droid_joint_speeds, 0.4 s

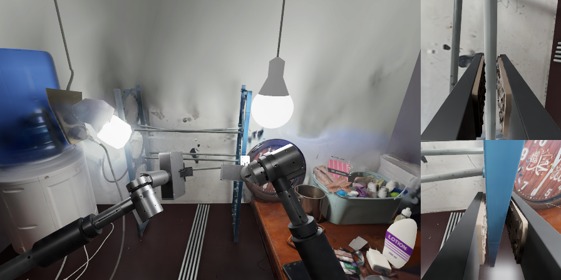R joints 146 -114 -89 -95 -25 89 28, 682 -105 316, 86 -4 -50, -6 -100 -2, 14. L joints 41 95 -58 -89 8 60 28, 754 92 288, 88 -31 -36, -40 -9 -91, 8. Torso joints 229. Base. Camera 68 0 673, 94 1 -35, 1 -100 1

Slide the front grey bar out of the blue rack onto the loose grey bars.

[0.00, 0.00, 0.00, 0.00, 0.00, 0.00, -0.01, 0.87, 0.11, 0.03, -0.04, 0.06, 0.04, -0.11, -0.09, 0.96, 0.000, 0.000, 0.000, 0.003]
